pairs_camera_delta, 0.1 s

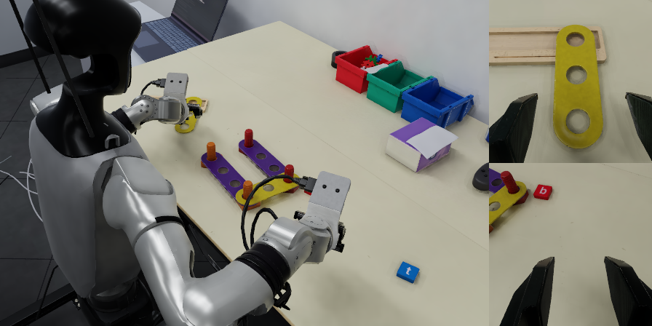R 137 103 812, 30 -2 95, 92 28 -28, 40. L -151 -129 1209, 10 -9 99, 99 8 -9, 71. Camera 708, 0 -78 -63

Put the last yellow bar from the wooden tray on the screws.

R: position x=+0 y=+0 z=+0 grip=-1 | L: position x=-2 y=-3 z=+0 rotation rx=+0.5 ry=-0.1 rz=-0.3 grip=+1
